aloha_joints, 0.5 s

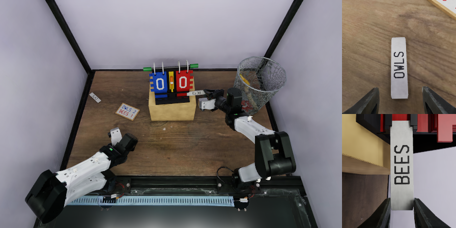R joints 9 84 42 23 -25 -89, 413 -164 196, 78 55 -31, 35 3 94, 24. L joints -39 54 16 -28 -38 -52, 205 283 48, 63 29 -72, 40 -91 -2, 43. Camera -172 3 959, 52 1 -86, 0 -100 -1
[-0.688, 0.934, 0.278, -0.495, -0.667, -0.915, 0.46, 0.162, 1.468, 0.737, 0.400, -0.434, -1.546, 0.25]

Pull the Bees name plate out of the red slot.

[-0.688, 0.934, 0.278, -0.495, -0.667, -0.915, 0.47, 0.085, 1.466, 0.735, 0.387, -0.529, -1.573, 0.22]
